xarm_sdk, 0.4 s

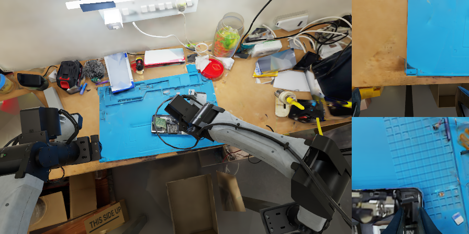R 383 -57 35, 36 -9 -93, -28 -96 -1, 15. L 332 297 137, 24 -2 -97, -4 -100 1, 90. Camera 185 49 712, 31 -7 -95, -21 -98 0
right.set_servo_cartesian([382.8, -57.0, 35.1, -179.1, -22.0, -16.5])
right.set_gripper_position(128)
left.set_servo_cartesian([332.2, 297.0, 137.5, 179.6, -14.1, -2.1])
left.set_gripper_position(775)

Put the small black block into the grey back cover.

right.set_servo_cartesian([382.3, -57.9, 29.3, -179.6, -21.7, -17.0])
right.set_gripper_position(75)
left.set_servo_cartesian([332.1, 296.9, 137.4, 179.6, -14.1, -2.1])
left.set_gripper_position(776)
